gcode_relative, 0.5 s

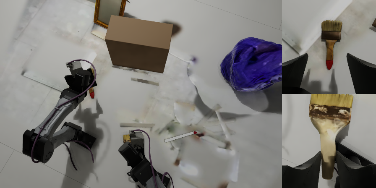R 49 -114 134, 26 29 -92, 52 -85 -12, 31. L 274 324 142, 54 55 -64, 72 -70 0, 86. Camera 66 -144 1178, 26 14 -95, 46 -89 0

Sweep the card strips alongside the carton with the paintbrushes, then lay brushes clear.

T1 G91 G1 X4.5 Y0.2 Z-2.7 A0.0 B0.7 C0.3 S0.0
T2 G91 G1 X0.0 Y0.0 Z0.0 A0.0 B0.0 C0.0 S86.8
